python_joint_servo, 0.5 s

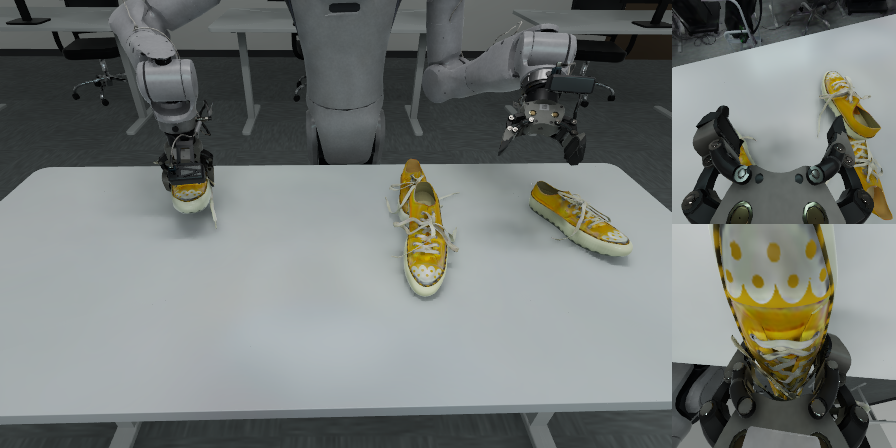R joints -66 -26 59 -109 -30 21 87, 316 -351 60, -2 -2 -100, 20 -98 2, 89. L joints 83 -84 -118 -117 61 -33 -69, 461 355 206, 80 -20 -56, -24 -97 -1, 121. Camera 1121 -27 559, -80 1 -60, 1 100 1
right.servo_j([-1.158, -0.451, 1.023, -1.909, -0.522, 0.364, 1.519])
right.gripper.move(0.089)
left.servo_j([1.442, -1.461, -2.054, -2.049, 1.059, -0.573, -1.200])
left.gripper.move(0.121)

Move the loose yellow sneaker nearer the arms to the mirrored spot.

right.servo_j([-0.801, -0.662, 0.542, -1.928, -0.566, 0.831, 1.506])
right.gripper.move(0.048)
